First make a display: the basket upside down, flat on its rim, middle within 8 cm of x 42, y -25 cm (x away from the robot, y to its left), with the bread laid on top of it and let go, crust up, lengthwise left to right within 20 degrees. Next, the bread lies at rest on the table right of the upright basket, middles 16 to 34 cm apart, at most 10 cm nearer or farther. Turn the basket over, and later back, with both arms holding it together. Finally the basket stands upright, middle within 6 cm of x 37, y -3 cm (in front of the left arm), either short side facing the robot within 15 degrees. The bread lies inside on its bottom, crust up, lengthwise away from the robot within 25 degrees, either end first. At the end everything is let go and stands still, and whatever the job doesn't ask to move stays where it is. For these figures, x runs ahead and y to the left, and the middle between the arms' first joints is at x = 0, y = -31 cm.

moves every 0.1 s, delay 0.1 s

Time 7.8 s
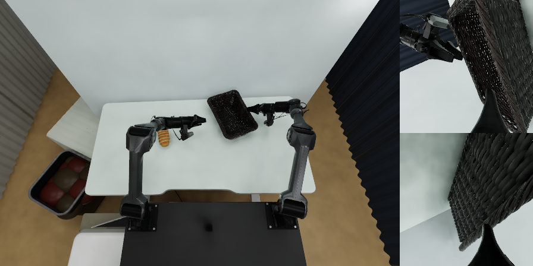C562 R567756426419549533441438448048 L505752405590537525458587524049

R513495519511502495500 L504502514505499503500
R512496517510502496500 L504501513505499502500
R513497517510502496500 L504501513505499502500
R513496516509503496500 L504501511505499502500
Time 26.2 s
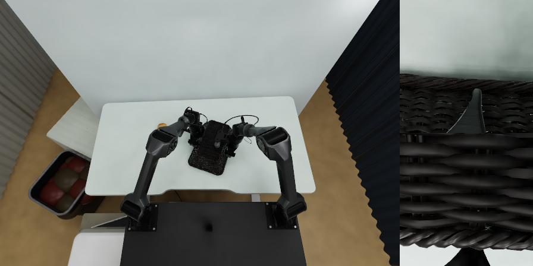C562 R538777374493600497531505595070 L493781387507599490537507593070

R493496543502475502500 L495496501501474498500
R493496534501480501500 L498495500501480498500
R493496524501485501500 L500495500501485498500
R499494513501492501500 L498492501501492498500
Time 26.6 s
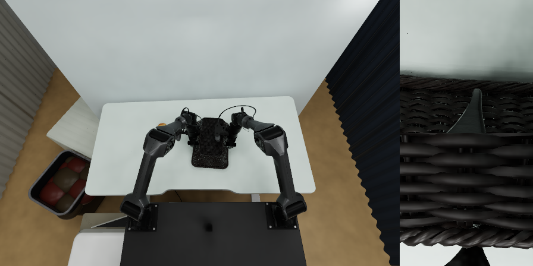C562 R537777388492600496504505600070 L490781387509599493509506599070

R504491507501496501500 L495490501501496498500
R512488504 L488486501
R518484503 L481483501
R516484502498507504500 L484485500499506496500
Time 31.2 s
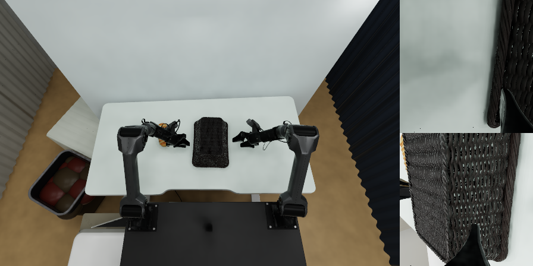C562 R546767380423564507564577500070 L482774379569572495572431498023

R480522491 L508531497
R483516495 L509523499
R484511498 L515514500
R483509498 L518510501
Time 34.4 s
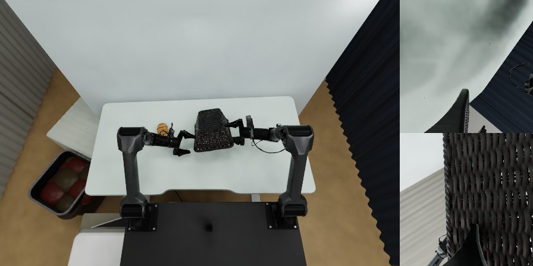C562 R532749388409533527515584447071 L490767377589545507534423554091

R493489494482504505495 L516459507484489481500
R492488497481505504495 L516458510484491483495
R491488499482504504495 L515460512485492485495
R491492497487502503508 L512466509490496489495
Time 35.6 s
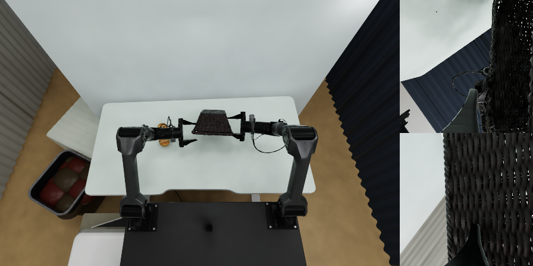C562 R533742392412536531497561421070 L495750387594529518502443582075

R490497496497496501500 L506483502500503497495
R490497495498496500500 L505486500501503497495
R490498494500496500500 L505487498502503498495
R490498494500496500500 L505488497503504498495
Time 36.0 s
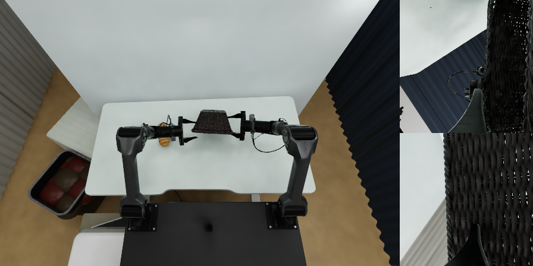C562 R533742393412537531496559419070 L496748389594528518500445584068

R490498494500495500500 L505489497503504498495
R490498493500495501500 L505490497503504498495
R490497494500496501500 L505491497502503498495
R491497494500496501500 L505491497502503498495
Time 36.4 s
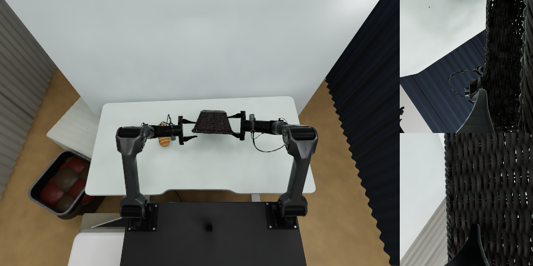C562 R533742393413537531497559419070 L495748389594528518501444583061

R492498495500496501500 L505492497502503498495
R492498495501497501500 L505494497502502498495
R493498496501497501500 L505495497501502498495
R493498495501497501500 L505497497501502498495
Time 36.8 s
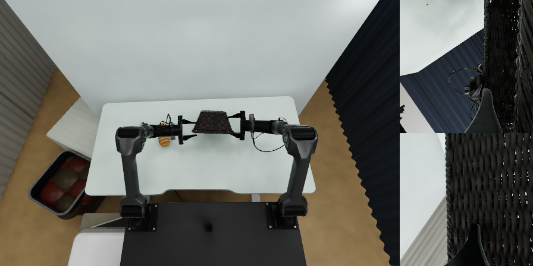C562 R533742393412538530497558419070 L495747389595528517501444583055

R494498495501497501500 L505498498501502499495
R494498496501497501500 L506498498501501499495
R493498496501498501500 L506499497500501499495
R493498496501498502500 L505500497500501500495
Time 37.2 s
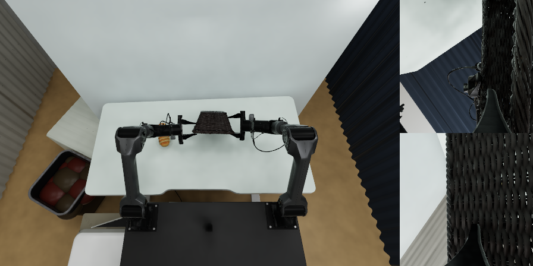C562 R533742392413538530498558419070 L495746389595527517501443582047

R494497496501498502500 L505500497500501500495
R493497495501497502500 L506500497500501499495
R493497495501497502500 L506501497500501499495
R494497496501498502500 L505501497500501500495
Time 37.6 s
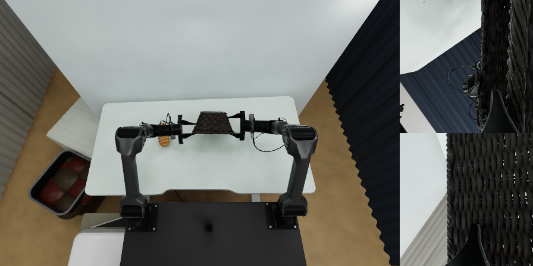C562 R533742392413538530498559419069 L495745389595526517501443582040

R493497496501498502500 L505501497500501500495
R493497496500498502500 L505501497500501500495
R494497496500498502500 L505502497499501500495
R494497496500498502500 L506502497499501500495
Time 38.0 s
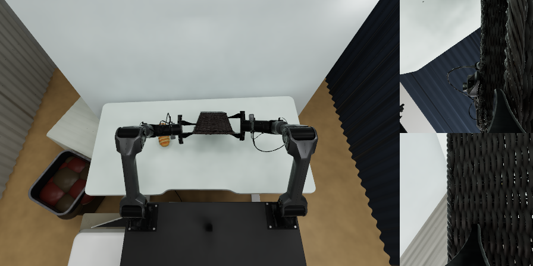C562 R533742392413538530498559419069 L495745389595526517501443582034

R494497496501498502500 L505502497500501500495
R494497496501498502500 L505502497500501500495
R494497495501497502500 L505501497500501500495
R494498495501497502500 L505502497500501500495
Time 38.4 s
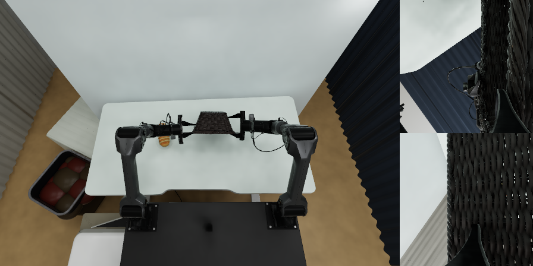C562 R533742393413538530498558419069 L495745389595526517501443582031

R493489494495500503500 L501495493494499500500
R492481493490503503500 L497488488489497500508
R491477494483506505500 L498482489482495500500
R492478496480508505500 L500481492479493501500
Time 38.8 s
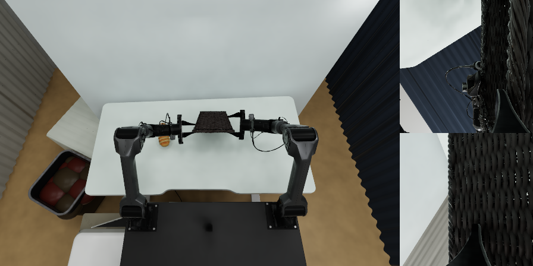C562 R531739392413538530494553416068 L495742387595526518498448586031

R494482498478509505500 L501484496476493501500
R495484499477509505500 L502486498476492500500
R494486499477509506500 L501487501475491500500
R494487499477509507500 L500488503475490499500
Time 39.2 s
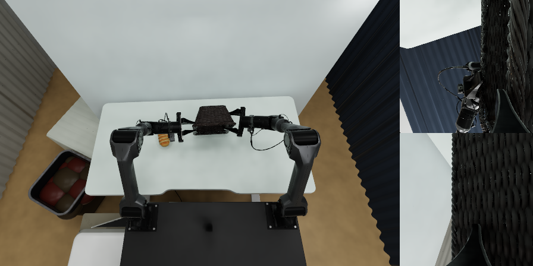C562 R530733393414540531481532407068 L495735385594530516493470595031

R494489499477508508500 L499490505475489499500
R494490499477508508500 L498491507475489499500
R494494499477507508500 L498495509475488499500
R494498499477507509500 L497498511475488499500
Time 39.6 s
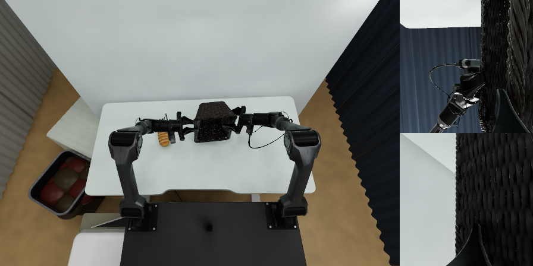C562 R529730393414542531469506405068 L497730384594532513487497599031

R493503499477506510500 L496503514475487499500
R493508499476505511500 L494508515475487498500
R493512498475504512500 L493512516475487497500
R493513497475503513500 L492516517474488496500
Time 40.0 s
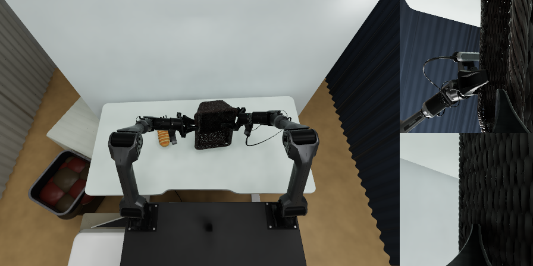C562 R528732395414542529461482410068 L498728384594533512481522596031

R494509496475503514500 L492515516473489494500
R495503496475502514500 L492512515473489493500
R495500497475502514500 L492513513473489494500
R496500498475503513500 L493514512472490494500
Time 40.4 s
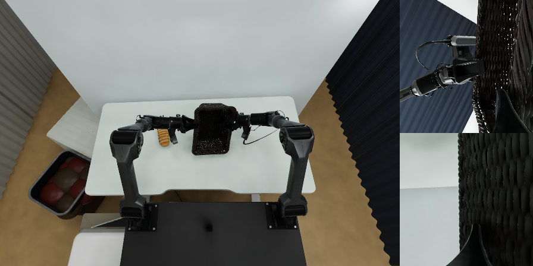C562 R527737395412540524459459418068 L497729386595530511476543587031

R496504498475504512500 L494518512471490495500
R497508498474504511500 L494522511471490496500
R497513498474504510500 L495528510471490496500
R497516499473505509500 L495531509471490496500
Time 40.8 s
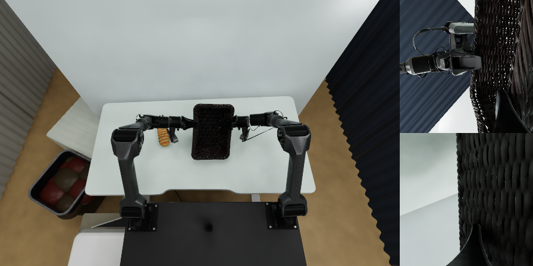C562 R526741395409537518460435436068 L496732389596528510473568568030

R497520499473506509500 L495536509470490497500
R498521500473506509500 L496538508470490497500
R498524501474506508500 L495542508470490497500
R499525502474507508500 L495544507470490497500
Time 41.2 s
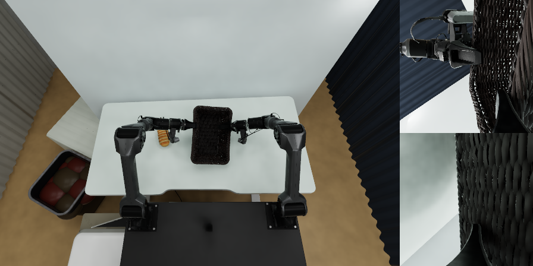C562 R525751394408537513461418458068 L496740391596528509471584546030

R500525502476507508500 L495544506472490497514
R501523501478507507500 L495542505474490497500
R502512503485506506500 L494535504481492499495
R503508505487507505514 L494535502483493500495
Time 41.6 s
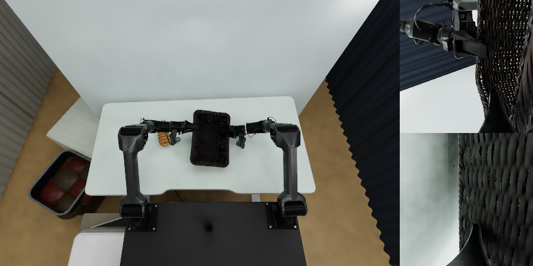C562 R525761392407536509462410479068 L495748393596526509473593525043

R504507507489507505500 L493534502485493501495
R505509508489507505495 L493534502485493501500
R506506509492507504495 L492529501488494502500
R506503509493507504495 L492527501490494502500
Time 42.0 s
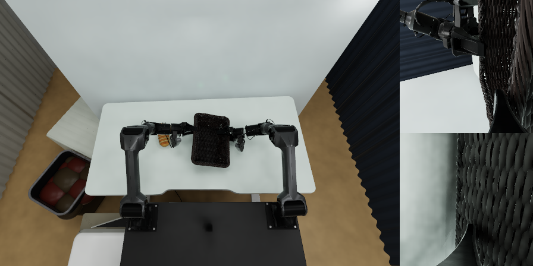C562 R524767390407536506464407491075 L495754393596525509474596513034

R507500511495507504500 L492526501492495502500
R507501511495507504500 L492526502492495502500
R507500511495506503500 L492526501492495502500
R508502511495506503500 L493526500492495503500
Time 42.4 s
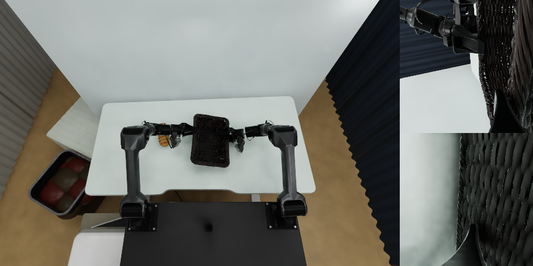C562 R524768390406535506465407494073 L495756394596525509474596511034

R511500510496506502519 L491523499492495503522
R514497510497506502519 L488519499492496503522
R514499510497507501510 L489518499493496503512
R515504511497507499500 L490518499493496503500
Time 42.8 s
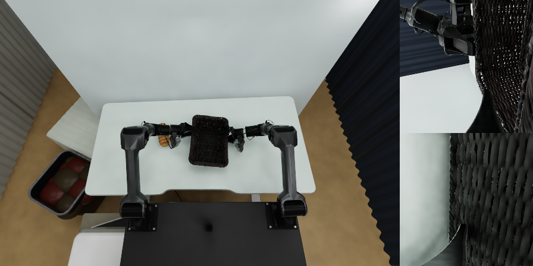C562 R524767390405532505468405495091 L494757394596525509474596510054

R515504511497507499500 L490518500493496502500
R514504511497507499500 L490517501493495502500
R514504511497507499500 L490517500493495502500
R514504511497507499500 L490517501493495503500
R512504509497507499500 L491516501494496502500
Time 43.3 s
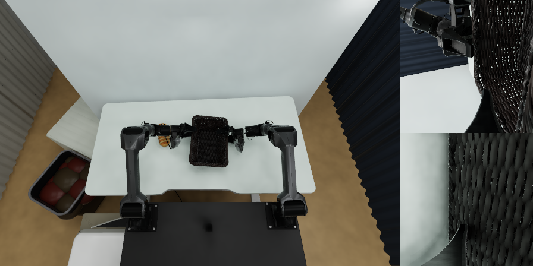C562 R524767391405531505468405496091 L494758393596525509474596508055

R511504508498506499500 L492512502496496502500
R508504506499504499500 L493507503499497502500
R505503504 L494503503
R502502501 L496502503
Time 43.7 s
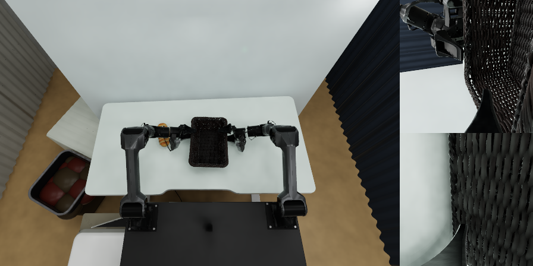C562 R526767392406532509468405499091 L493761393596527510473596503055

L498500502
L499499502
hold
hold
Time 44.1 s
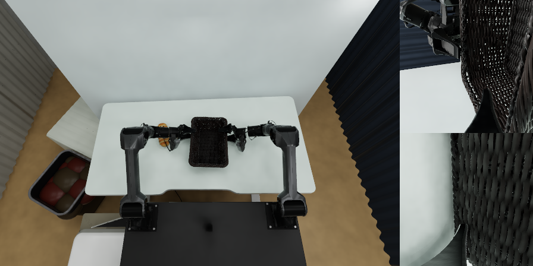C562 R527767393406532510468405500091 L492762393596528511472596503055

hold
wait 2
R506494495500501499500 L498498498500501500500
R512487491500502499500 L496498496501503501500
R516482489501503499495 L494498494501504501495
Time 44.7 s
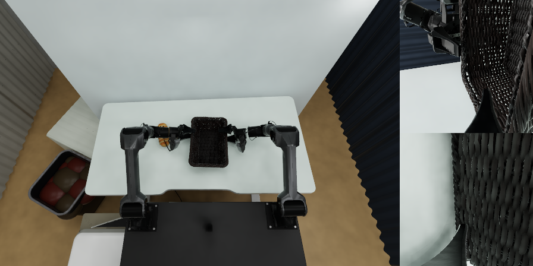C562 R527767391406533510467406501091 L492762393596528511472596503055

R516479491502503499495 L494498492501505501495
R509485495503502499495 L498497493501504500495
R502491499502501499495 L502496495501503499495
R498495501502500500495 L503495496501502499495
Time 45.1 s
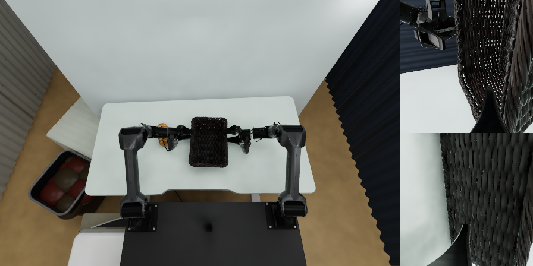C562 R532763388407533513467406503084 L490763392595529509470595504049

R497496501502499500495 L505495496500502499495
R495496501502499500495 L506495496500502499495
R494495501502499500495 L508495497500502499495
R493491501505498499495 L508491497501502499495
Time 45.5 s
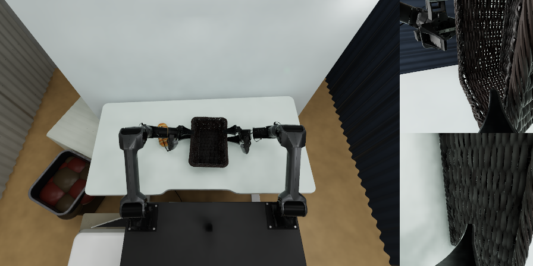C562 R532763389407533514467406503077 L490763392595529509470595505042

R493486501507497499495 L508486497502502499495
R494477500513495498495 L506477498508504499495
R496470499518494498495 L504470498513505500495
R497465498522493497495 L504465497519507500495
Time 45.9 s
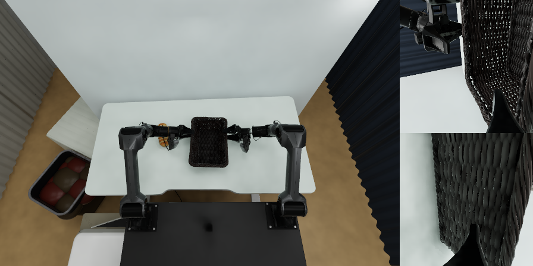C562 R531758389407533514466406495070 L491759392595529508470595510035

R497463498524492496495 L504462495521507501495
R497464497524492495495 L503462495524507502495
R497463497525492494495 L503463494524507502495
R498467495525492494495 L505468494524507502495
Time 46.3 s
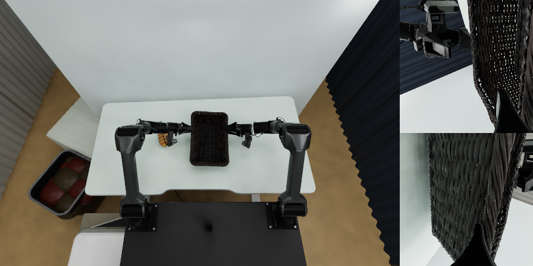C562 R531748389407534517462412471063 L491748391595529510469589533028

R499471495524492495495 L506471494523507503495
R502475495523492495495 L509475494522506503495
R505477495522491495495 L512477494521506503495
R507480494523491495495 L514480494522507502495
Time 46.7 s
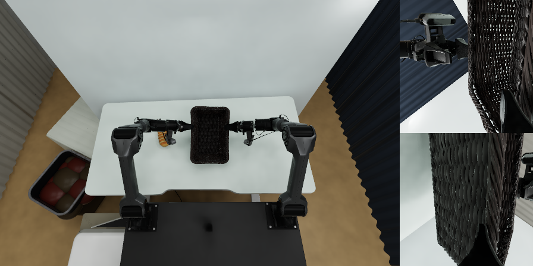C562 R531740388408535519460424448057 L492740390595530512468577555021

R508481495523491496495 L515482494522507502495
R507484495524491496495 L513484494523507502495
R506486495524490496495 L511486495523506502495
R505489494525489496495 L510490495524507502500
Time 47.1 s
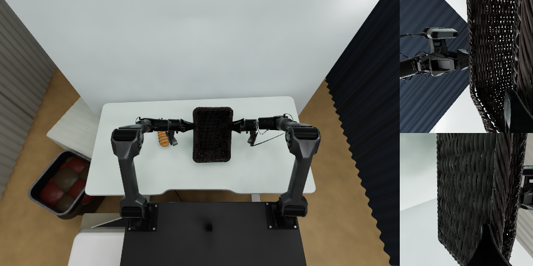C562 R535736388409536520461441429050 L495736388594531512471561574015

R505491493526489496495 L510493496525507503500
R505489493526489496495 L510491495526507504500
R504486493526489496495 L510489495527507504500
R503483494526489496495 L510487495527508504500
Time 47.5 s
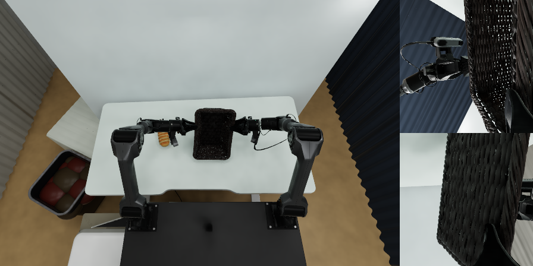C562 R537735387409535521465460415044 L496735387594530514473544586014

R503482493526489496495 L510485495526508504500
R503483493526489496495 L510485495526509504500
R503485493526489495495 L510486495526509504500
R503488493526489496495 L510489494527510504500
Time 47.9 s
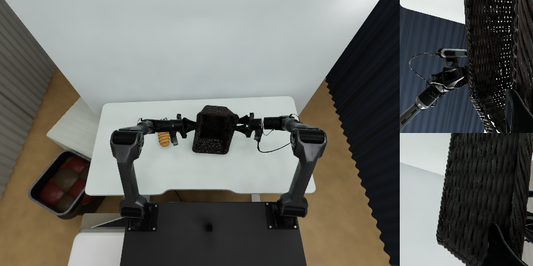C562 R539732386409535522473488404036 L498732386594531516479516596014

R502489493526489496495 L510491494527511504500
R502491492526489496495 L510494494528511504500
R501493493527488496495 L510495493529511504500
R501498493528488495495 L509500493529511504500
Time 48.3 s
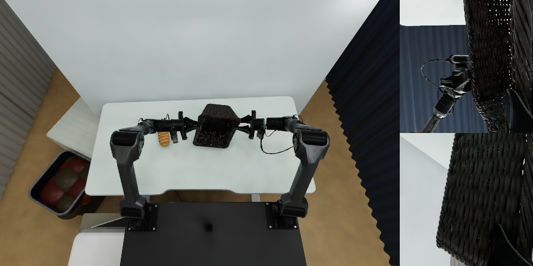C562 R542730386409534523481513403031 L499730385594530516487490599015

R501501493528488495495 L509503493528511504500
R500506493528488495495 L508508494528511504500
R499510494527488495495 L507512496526510503500
R498515494526489495495 L507516496526509503500
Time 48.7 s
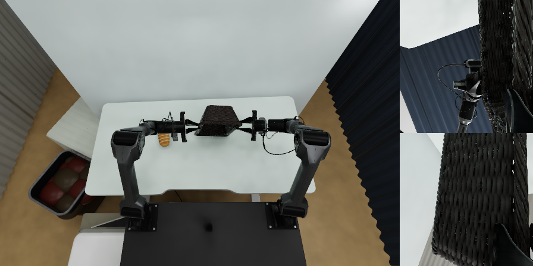C562 R544732385409534523492541409025 L500733384594531515498461592014

R498517495526489496495 L507519495525509503500
R498521495526489496495 L507522496526510503500
R497524495526488495495 L507522498526509503500
R496529495526487495508 L506526499526509503500
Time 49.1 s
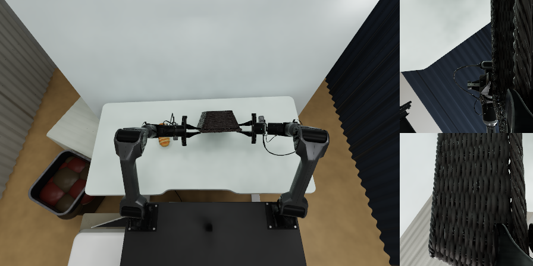C562 R544738385408532524502562422024 L500741382594532515508439579013

R495534494526487495500 L505528501526508503500
R494540494526486494500 L505532502526509504500
R494543496526486494500 L504534503526510504500
R494531496518489495500 L505521504519507502500
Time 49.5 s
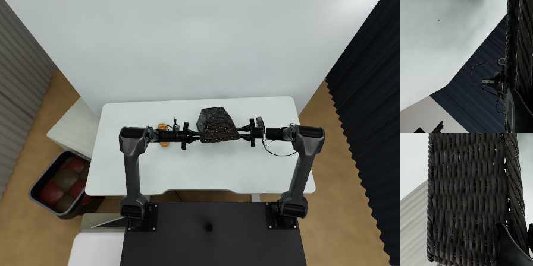C562 R545749385408531523512580441024 L500754381593534514519423561013

R493533495517488495500 L504522504518507503500
R492538494517487495500 L503526505520508504500
R491531494514489495500 L503520505517507503500
R489532490513488492500 L500521502516507506500
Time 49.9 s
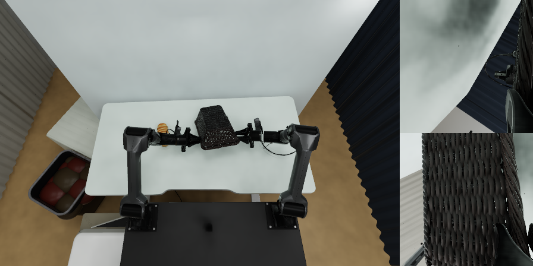C562 R545759386407531521520589458025 L500765381592537513528415544013

R486534487514486489500 L498523499517507509500
R482537487514484484508 L495526498519508514500
R480536486514483481500 L493526497519508516500
R478530487512482480500 L492521495516508518500
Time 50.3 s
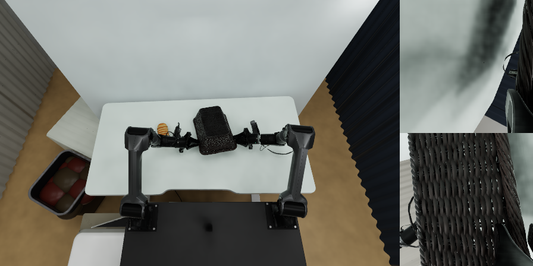C562 R543769385410540517534590472025 L496774382587547515542413527013

R476523489510483480500 L492516494514508519500
R475519492509483480500 L491512495513508519500
R474516496509483481500 L492511496513509519500
R476511499508484484500 L494510496511510517500
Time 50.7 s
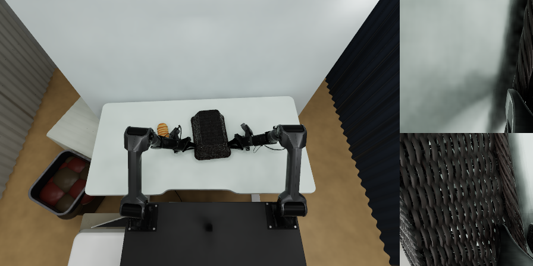C562 R538778382418557508555582483023 L490782381576562517560422515013

R478508500506486486500 L495508496510510515500
R483504499504489491495 L500504495507508510500
R489503496502492492500 L500503493504506509509
R494502494501494491500 L499502492502504510509
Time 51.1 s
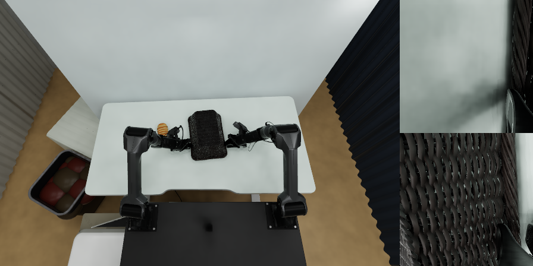C562 R534780384427569503569573496020 L485784383565573521574433503014

R501499493501495488509 L495497492502503512513
R508493494501495486510 L491491493502502513508
R507493495501496490506 L494491495502502509500
R504493499502497494500 L497494498501502505500
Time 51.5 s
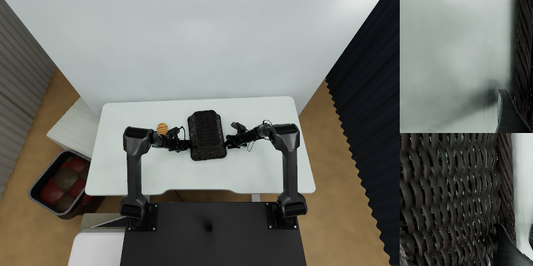C562 R535780382436577500577564497028 L482783381556580521582443502028

R501496501502498497500 L500498498501502502500
R500497501502498498500 L501499498
R500497501502497499500 L502498499
R500497501502497499500 L502498500
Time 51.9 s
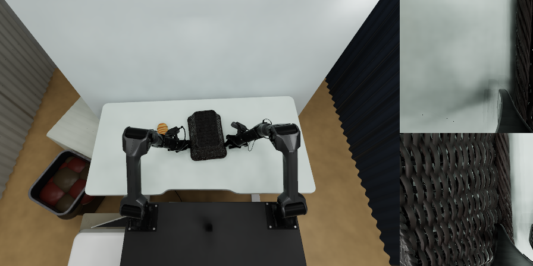C562 R535779382438578500578562497028 L481783380554582521583445501028

R500498501502498499500 L502498500
R499498502
R499499502
hold
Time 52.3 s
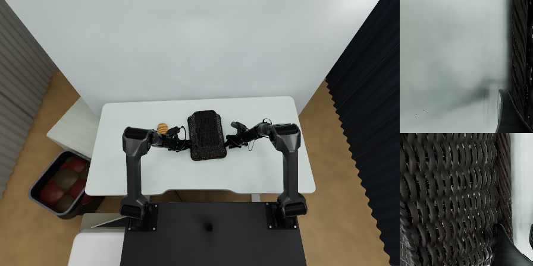C562 R535779382438579499579562499028 L481782381554582521584445500028

hold
hold
R503485501503497500540 L499478500497501502540
R507470502505494500540 L498455500495501505540
